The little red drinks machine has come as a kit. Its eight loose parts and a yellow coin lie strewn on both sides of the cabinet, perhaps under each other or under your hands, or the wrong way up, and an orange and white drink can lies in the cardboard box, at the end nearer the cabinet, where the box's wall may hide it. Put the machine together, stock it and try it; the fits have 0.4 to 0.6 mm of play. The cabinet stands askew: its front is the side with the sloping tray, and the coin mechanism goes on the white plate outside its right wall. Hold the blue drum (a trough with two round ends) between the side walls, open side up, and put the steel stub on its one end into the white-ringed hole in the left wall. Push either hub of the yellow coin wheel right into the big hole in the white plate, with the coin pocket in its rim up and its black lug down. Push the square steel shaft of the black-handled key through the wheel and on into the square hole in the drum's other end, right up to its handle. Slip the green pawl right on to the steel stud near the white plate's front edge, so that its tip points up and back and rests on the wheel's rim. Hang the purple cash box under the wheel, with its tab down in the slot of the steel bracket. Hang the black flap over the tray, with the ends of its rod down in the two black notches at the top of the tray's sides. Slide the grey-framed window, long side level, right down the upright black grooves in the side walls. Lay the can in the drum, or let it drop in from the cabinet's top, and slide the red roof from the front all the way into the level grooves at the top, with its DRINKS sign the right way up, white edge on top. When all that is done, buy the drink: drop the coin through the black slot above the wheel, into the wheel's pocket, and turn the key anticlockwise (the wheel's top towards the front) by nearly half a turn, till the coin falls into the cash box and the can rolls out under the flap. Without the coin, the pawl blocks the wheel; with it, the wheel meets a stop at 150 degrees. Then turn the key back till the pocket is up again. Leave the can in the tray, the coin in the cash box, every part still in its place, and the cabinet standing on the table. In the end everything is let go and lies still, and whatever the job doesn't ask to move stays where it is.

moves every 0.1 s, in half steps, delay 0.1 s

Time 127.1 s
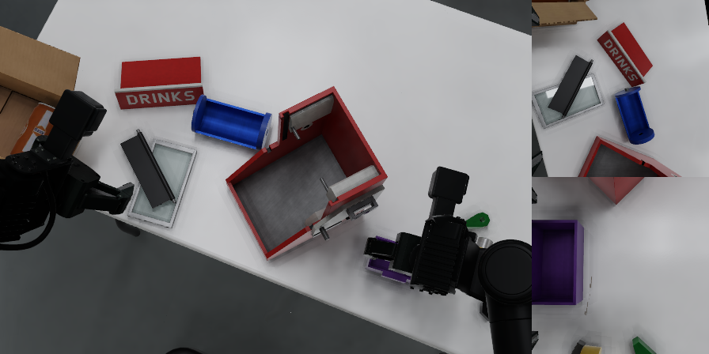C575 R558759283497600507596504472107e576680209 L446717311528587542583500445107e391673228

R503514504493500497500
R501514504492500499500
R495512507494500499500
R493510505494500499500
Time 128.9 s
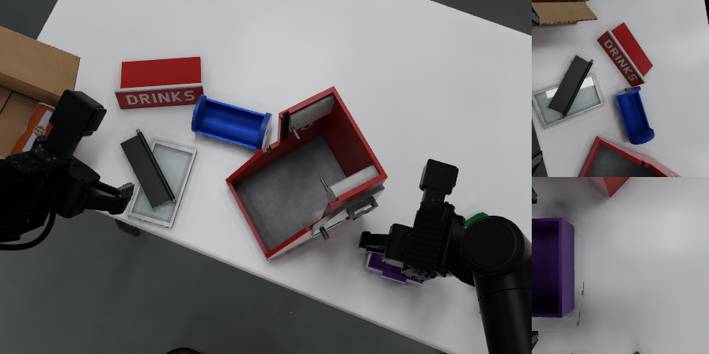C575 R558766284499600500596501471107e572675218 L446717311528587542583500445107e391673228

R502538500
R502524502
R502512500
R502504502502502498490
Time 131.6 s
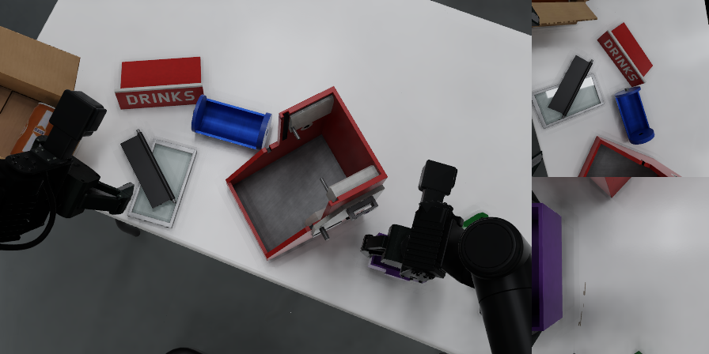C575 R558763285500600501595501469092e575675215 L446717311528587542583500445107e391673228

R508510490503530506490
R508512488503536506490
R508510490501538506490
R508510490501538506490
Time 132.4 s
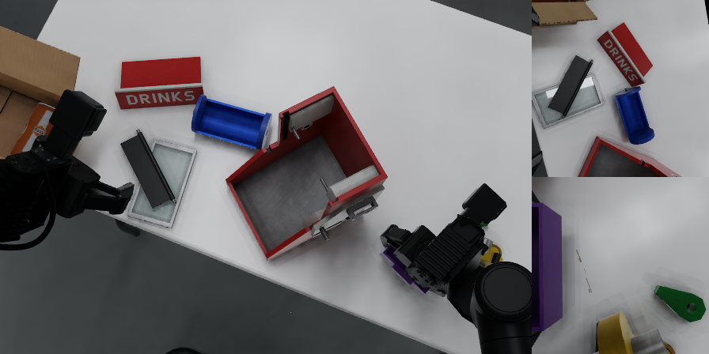C575 R562765283496600505568506427092e575684203 L446717311528587542583500445107e391673228

R504502497500536502490
R502502498501538504490
R496500501501538506490
R494498501501538506490
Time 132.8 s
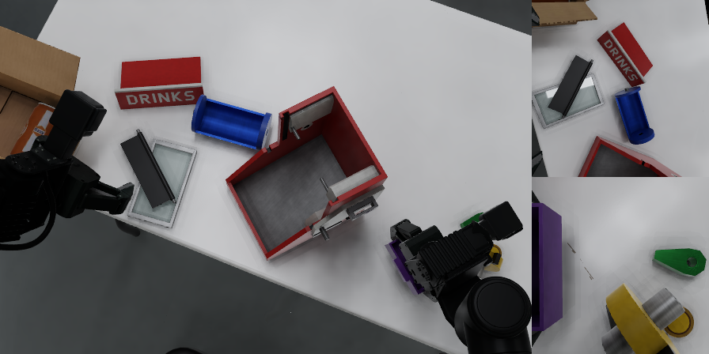C575 R563765283496600507543508410092e573687198 L446717311528587542583500445107e391673228

R494498499503540506490e491510481
R494500499503540506490e495508483
R497502496500536502490
R493500497501536504490
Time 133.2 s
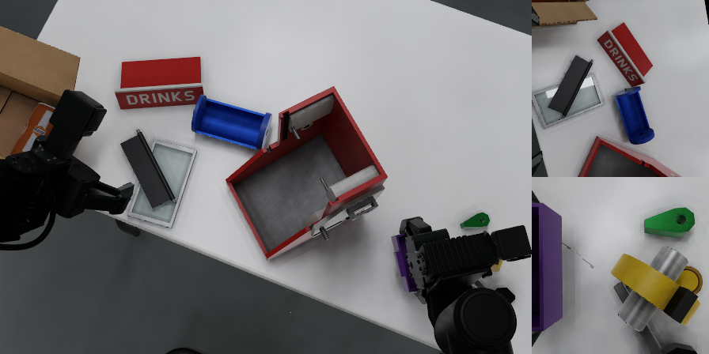C575 R564765284496599510518510402092e570689195 L446717311528587542583500445107e391673228

R489500498501538506490
R493502495501538504490
R491502494499538504490e491504497
R488500492499538506490e496500501
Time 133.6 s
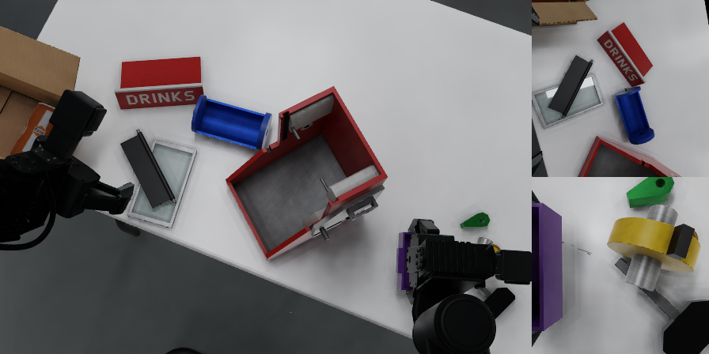C575 R563765283496599511490510401092e565691193 L446717311528587542583500445107e391673228

R497498494498536500490
R495500493498538502490
R486504490497538505490
R490504488494538503490e488498514
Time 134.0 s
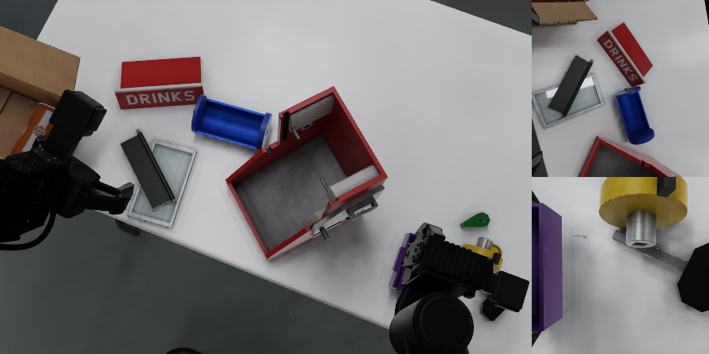C575 R563765281497599511463509407092e562692194 L446717311528587542583500445107e391673228

R490504488492538503490e495494519
R498500490494536499490
R494500491494536499490
R490502490492538501490
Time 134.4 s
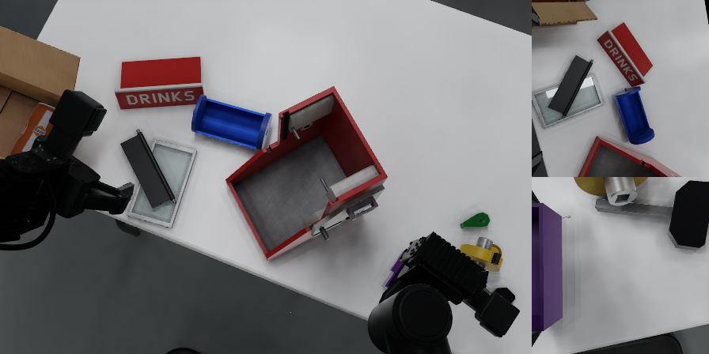C575 R562766278499600506436504423092e558691198 L446717311528587542583500445107e391673228

R492502491490536502490e488488535
R495500493490534500490e499484539
R502506502495520495490
R499514504500508498490
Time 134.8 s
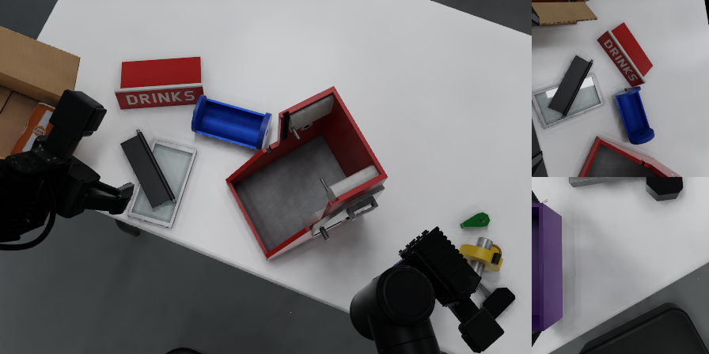C575 R561767276499600500421499438092e556689203 L446717311528587542583500445107e391673228

R498516500
R498514500500502498490
R498510500
R500508502
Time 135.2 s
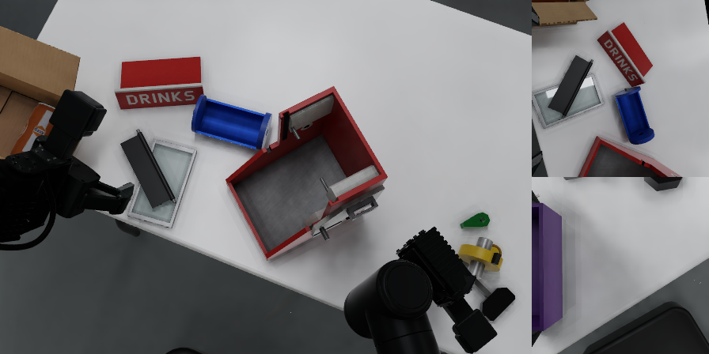C575 R561770276500600500419500441092e556688205 L446717311528587542583500445107e391673228

R498512502e512492510
R498512502e514492512
R509504503
R506502501
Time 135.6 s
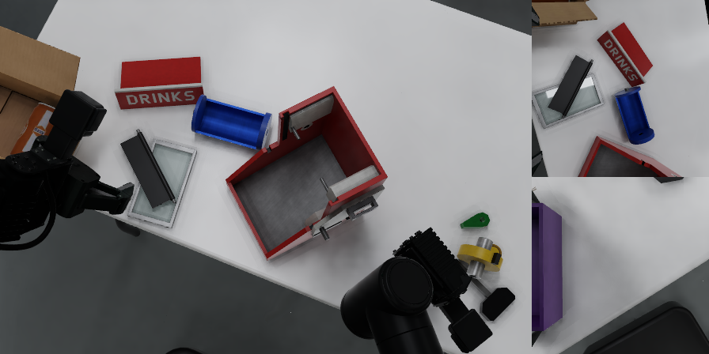C575 R560772276500600500419500441092e557687206 L446717311528587542583500445107e391673228

hold
hold
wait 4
R500500500500500500514
R498500500500500500514
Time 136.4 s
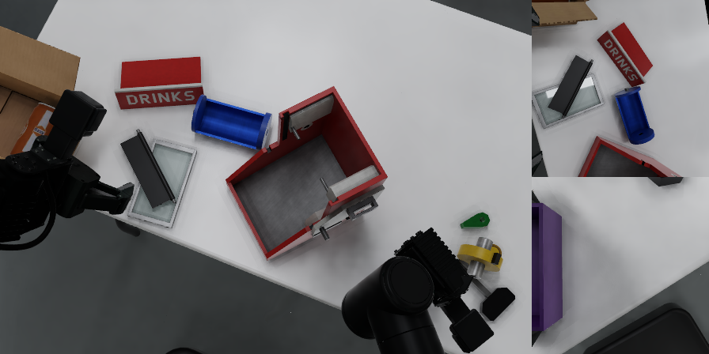C575 R561772276500600500419500441092e557687207 L446717311528587542583500445107e391673228

R498500500500500500511
hold
hold
hold
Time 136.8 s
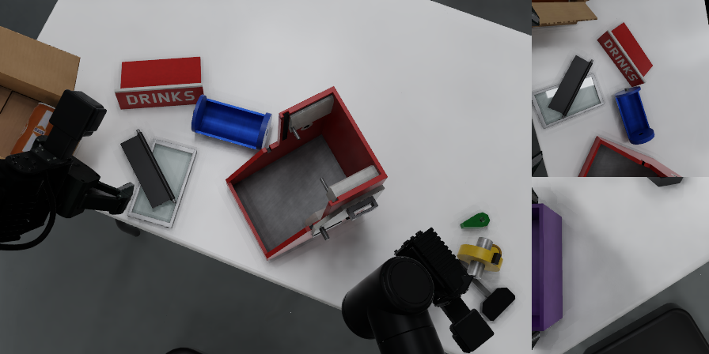C575 R560772276500600500419500441104e558687206 L446717311528587542583500445107e391673228

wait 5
R502486500
R500474500
R503458504
R502450502
R505454505505498505500
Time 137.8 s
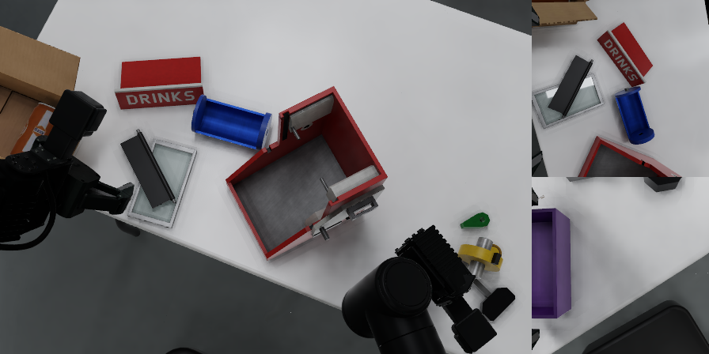C575 R560765276500600499419500441104e561687205 L446717311528587542583500445107e391673228

R505462507510494508500e547498479
R509482503519494515500e546510451
R512498500528494517500
R512508486529500523500
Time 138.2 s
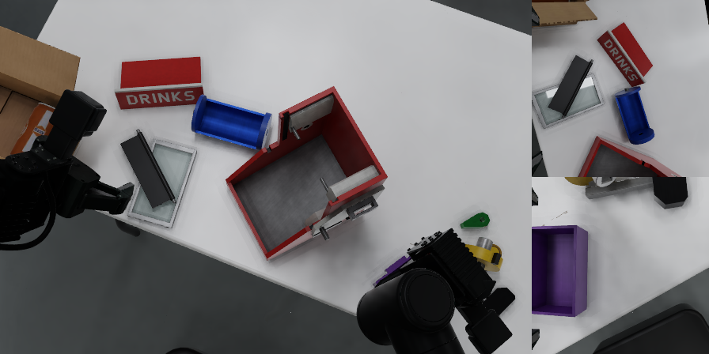C575 R561760278492599510422500438104e567688200 L446717311528587542583500445107e391673228

R510510478524502522500
R511506482515504514500
R507504482512504512500
R504500487519502515500e512506443
